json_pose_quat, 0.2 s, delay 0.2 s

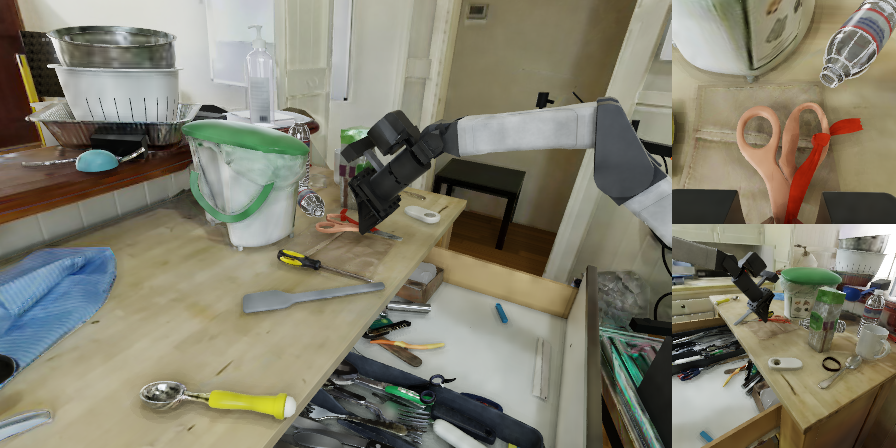R 590 -170 51, 63 -19 -75, -26 -97 2, 12. Camera 473 536 412, 22 -87 -44, -96 -27 4
{"arm": {"position": [0.590, -0.170, 0.051], "rotation": [0.057, 0.928, -0.118, 0.349], "gripper": 0.012}}

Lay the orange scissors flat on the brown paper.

{"arm": {"position": [0.594, -0.168, 0.052], "rotation": [0.050, 0.926, -0.116, 0.356], "gripper": 0.000}}
